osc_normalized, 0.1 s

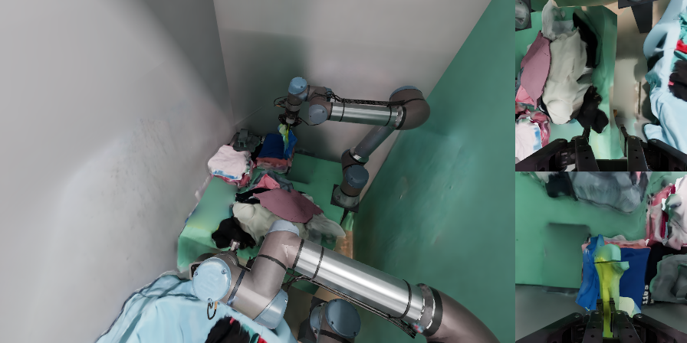R 429 -460 326, 11 -23 -97, 99 14 7, 9. L 408 343 364, 16 -41 -90, 3 91 -41, 40. Camera 233 546 1101, 24 -61 -75, -93 -36 0

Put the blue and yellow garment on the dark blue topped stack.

[0.039, -0.022, -0.070, 0.000, -0.068, -0.001, 1.00, 0.000, 0.000, 0.000, 0.000, 0.000, 0.000, 0.08]
